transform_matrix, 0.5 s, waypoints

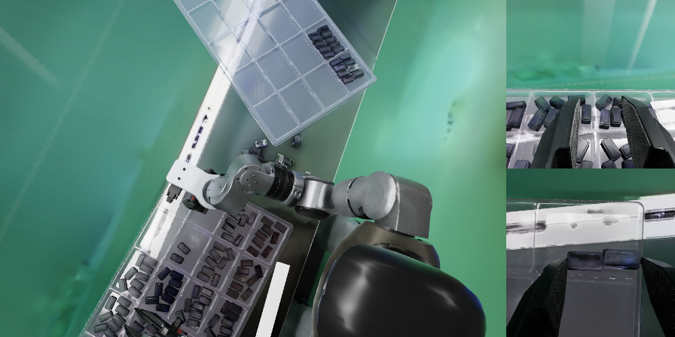R 339 -78 54, 55 1 -84, -7 -100 -5, 53. L 331 188 120, 94 -17 -30, -16 -99 4, 29. Camera 169 2 881, 8 -20 -98, -93 -36 0
right matrix: 0.833 -0.071 0.548 0.339 -0.089 -0.996 0.006 -0.078 0.545 -0.054 -0.837 0.054; gripper: 0.053
left matrix: 0.306 -0.160 0.938 0.331 -0.008 -0.986 -0.165 0.188 0.952 0.043 -0.303 0.120; gripper: 0.029

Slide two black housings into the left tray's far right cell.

right matrix: 0.826 -0.036 0.563 0.343 -0.065 -0.997 0.032 -0.055 0.560 -0.063 -0.826 0.059; gripper: 0.046
left matrix: 0.306 -0.160 0.939 0.331 -0.007 -0.986 -0.165 0.189 0.952 0.044 -0.303 0.120; gripper: 0.028
